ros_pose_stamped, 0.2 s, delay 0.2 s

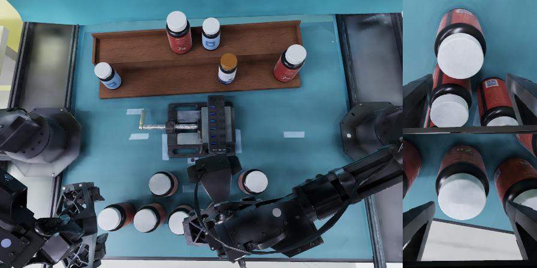R -193 -28 144, 1 -2 -100, 23 -97 2, 65. L -195 236 153, 3 3 -100, 99 16 3, 66. Camera -133 4 676, 22 3 -97, -1 -100 -3
right_pose: {position: {x: -0.1927, y: -0.0276, z: 0.1442}, orientation: {x: 0.993, y: 0.117, z: 0.002, w: 0.010}}
right_gripper: {position: 0.0650}
left_pose: {position: {x: -0.1952, y: 0.2362, z: 0.1530}, orientation: {x: 0.647, y: 0.762, z: 0.021, w: 0.002}}
left_gripper: {position: 0.0656}

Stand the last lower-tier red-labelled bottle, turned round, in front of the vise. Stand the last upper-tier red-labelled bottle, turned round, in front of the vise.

right_pose: {position: {x: -0.1392, y: -0.0516, z: 0.1629}, orientation: {x: 0.981, y: 0.194, z: -0.001, w: 0.005}}
right_gripper: {position: 0.0657}
left_pose: {position: {x: -0.1473, y: 0.2173, z: 0.2015}, orientation: {x: 0.579, y: 0.815, z: 0.011, w: 0.001}}
left_gripper: {position: 0.0659}
